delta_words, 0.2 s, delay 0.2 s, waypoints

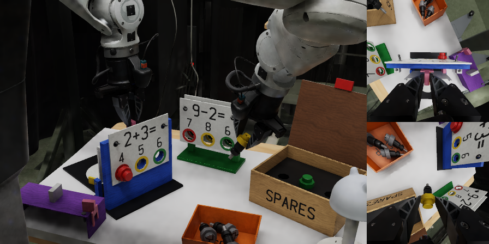R 138 444 890, -23 92 33, -57 -40 72, 32. L -120 428 936, 8 99 -7, -73 1 -68, 9. Camera 611, 0 42 91, 100 0 0

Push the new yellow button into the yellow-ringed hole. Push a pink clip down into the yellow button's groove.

R left 16 near 4 tipnear 3 cw 8 tipleft 5 close 32 L left 1 down 1 near 1 tipaway 0 close 9
